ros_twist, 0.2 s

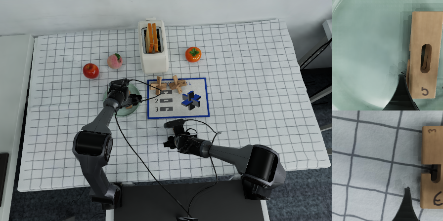R 209 3 23, 24 6 -97, 18 -98 -1, 46. L 397 228 28, 15 1 -99, 15 -99 1, 45. Camera 42 58 974, 31 -1 -95, -6 -100 -1

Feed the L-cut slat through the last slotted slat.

right_twist: {linear: {x: 0.001, y: -0.002, z: 0.002}, angular: {x: 0.00, y: 0.00, z: 0.00}}
right_gripper: {position: 0.046}
left_twist: {linear: {x: 0.000, y: 0.000, z: 0.002}, angular: {x: 0.00, y: 0.00, z: 0.00}}
left_gripper: {position: 0.046}
